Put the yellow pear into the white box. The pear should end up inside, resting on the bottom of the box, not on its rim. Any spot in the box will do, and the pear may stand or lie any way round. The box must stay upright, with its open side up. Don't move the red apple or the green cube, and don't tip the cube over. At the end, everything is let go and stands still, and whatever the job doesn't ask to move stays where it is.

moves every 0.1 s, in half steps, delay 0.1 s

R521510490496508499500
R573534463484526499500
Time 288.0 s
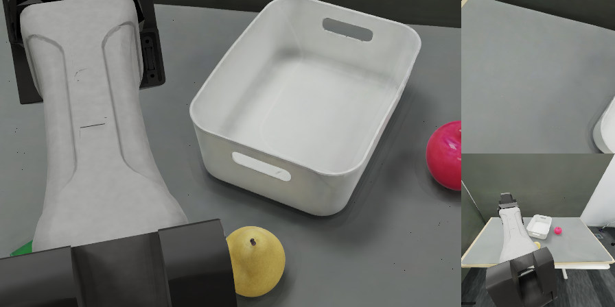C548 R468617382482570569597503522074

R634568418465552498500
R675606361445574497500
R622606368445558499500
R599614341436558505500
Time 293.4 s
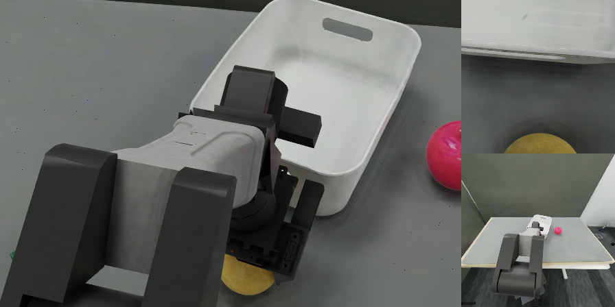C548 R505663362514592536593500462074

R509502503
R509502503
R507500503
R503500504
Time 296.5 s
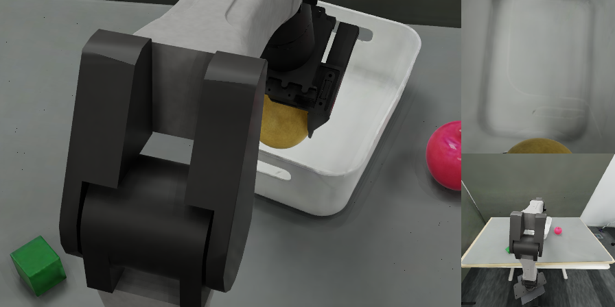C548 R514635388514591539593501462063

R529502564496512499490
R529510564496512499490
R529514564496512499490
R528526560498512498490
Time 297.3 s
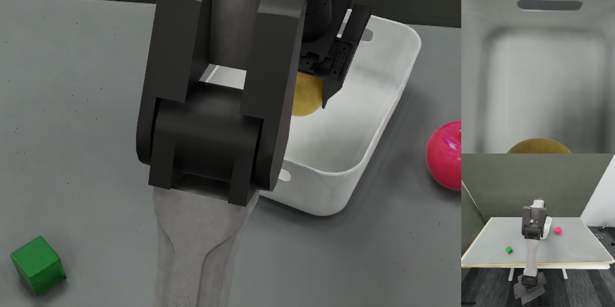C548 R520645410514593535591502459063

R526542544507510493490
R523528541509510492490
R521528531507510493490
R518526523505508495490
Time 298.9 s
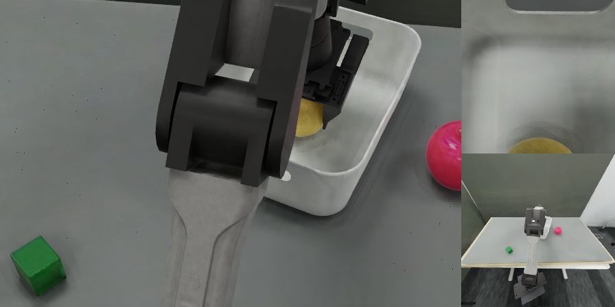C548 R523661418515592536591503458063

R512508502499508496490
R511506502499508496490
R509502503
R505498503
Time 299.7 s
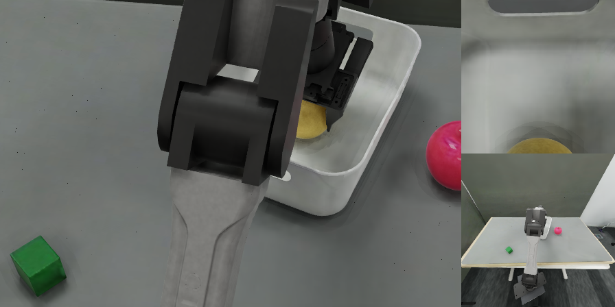C548 R524663418518592535589500454063

hold
R498496502500498500514
R498496500500498500512
R498494500500498500511
R498492500
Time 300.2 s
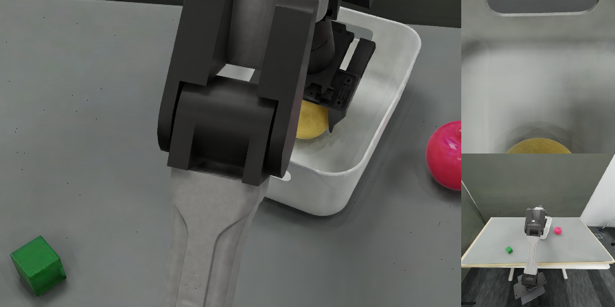C548 R525663418518592535589500454074

R495476497
R495458495
R492420487
R486386478
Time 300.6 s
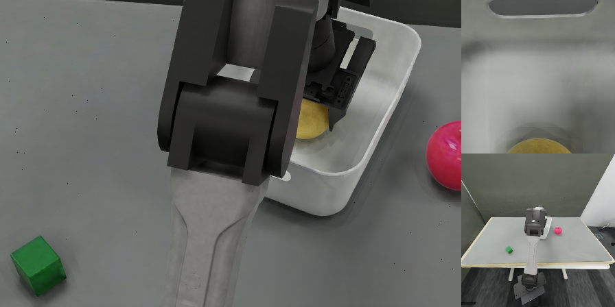C548 R525661418518592536589500454073

R480354465
R476332455
R477358457
R479376457
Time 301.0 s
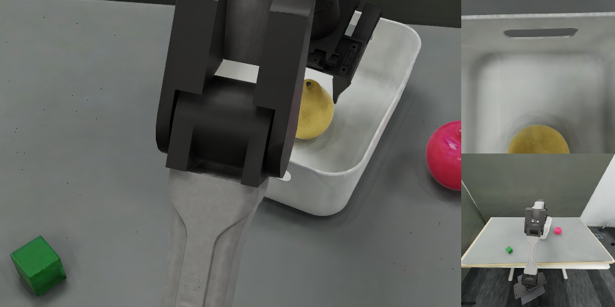C548 R525647418518591536589500454073

R478402451
R480432455492500503500
R481448461494500503500
R482462467
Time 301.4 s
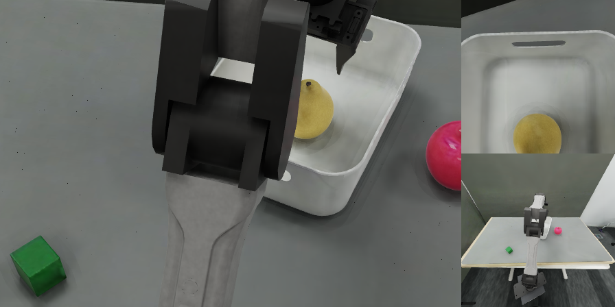C548 R524637416519591537589501454073

R483464470
R483462474
R486462476
R489462482
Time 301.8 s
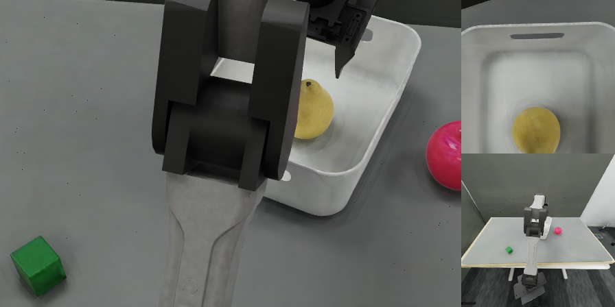C548 R524637415518592535588500453073

R490466490
R493478495
R494492501
R496504503
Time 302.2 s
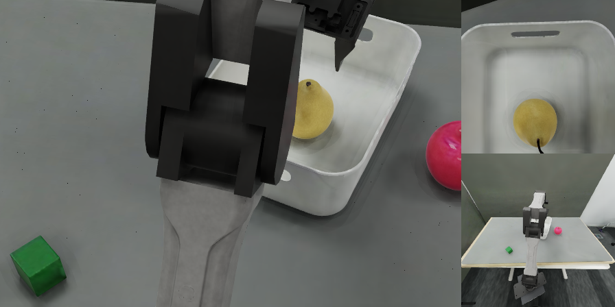C548 R523631412518592535588501453073

R497506505
R497506505
R497506505
R497508505
R499508504
R501506504
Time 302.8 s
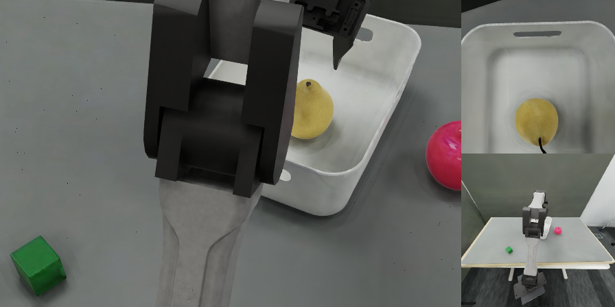C548 R522631412518592536589501454073

R500506502
R502508502
R502508502
R502508502
R502508502
R502508502
R500508502
R502508502
R502508502
R500508502
R502506502
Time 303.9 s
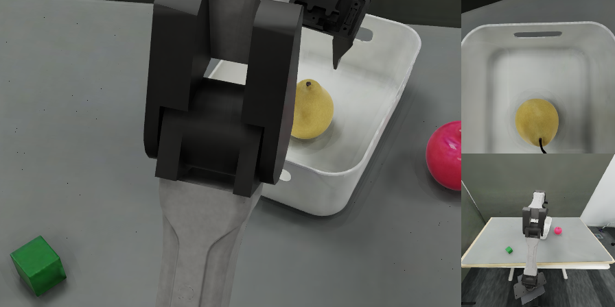C548 R522631412518592536589501454073

hold
hold
hold
hold
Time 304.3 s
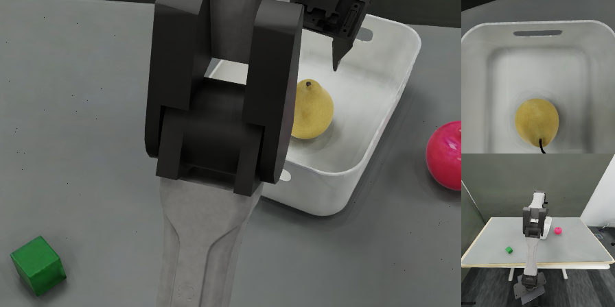C548 R522632412518592535589501454073

hold
hold
hold
hold
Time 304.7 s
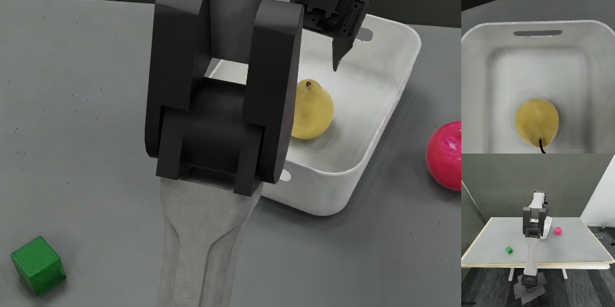C548 R522632412518592535589501454073

done
